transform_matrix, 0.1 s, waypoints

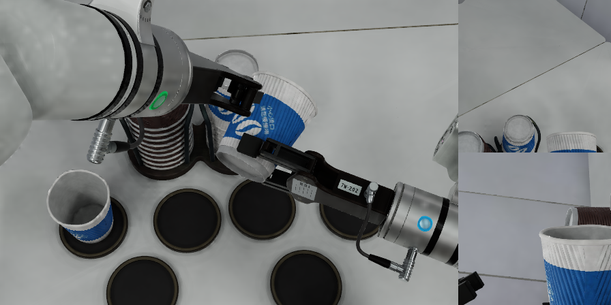R 386 8 246, 47 88 0, 13 -7 -99, 59. L 402 32 361, 47 -39 -79, -58 -82 5, 17. Camera 110 57 782, 47 -4 -88, -8 -100 0
right matrix: 0.871 0.134 0.472 0.386 -0.467 -0.073 0.881 0.008 0.152 -0.988 -0.001 0.246; gripper: 0.059
left matrix: 0.667 -0.576 0.473 0.402 -0.431 -0.816 -0.386 0.032 0.608 0.053 -0.792 0.361; gripper: 0.017

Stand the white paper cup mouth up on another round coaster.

right matrix: 0.715 0.514 0.474 0.384 -0.384 -0.278 0.881 0.011 0.584 -0.812 -0.001 0.246; gripper: 0.055
left matrix: 0.669 -0.576 0.470 0.401 -0.430 -0.815 -0.388 0.033 0.607 0.057 -0.793 0.360; gripper: 0.016
